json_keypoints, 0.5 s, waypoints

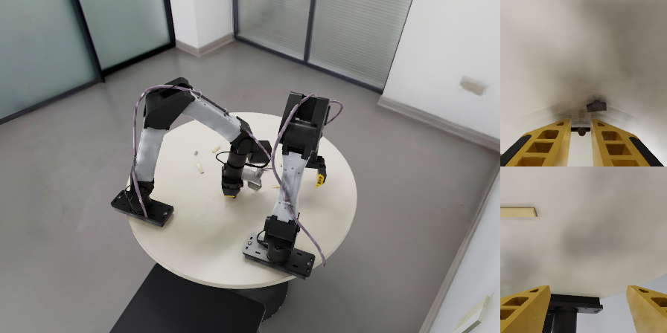R 249 -230 75, -37 -9 -93, 23 -97 0, 67. L 171 5 14, -11 18 -98, -90 -44 2, 16. Camera -507 -349 877, 66 27 -70, 38 -93 0
{"right": {"points": [292.9, -219.4, 186.4, 239.0, -187.7, 75.2, 258.8, -272.2, 75.3]}, "left": {"points": [183.9, -17.2, 131.4, 154.6, -3.1, 14.4, 187.2, 12.9, 13.9]}}

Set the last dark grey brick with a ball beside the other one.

{"right": {"points": [292.8, -219.5, 186.3, 238.9, -187.4, 75.1, 259.0, -272.4, 75.1]}, "left": {"points": [184.1, -15.8, 130.0, 154.5, -1.6, 13.4, 184.8, 13.2, 12.4]}}
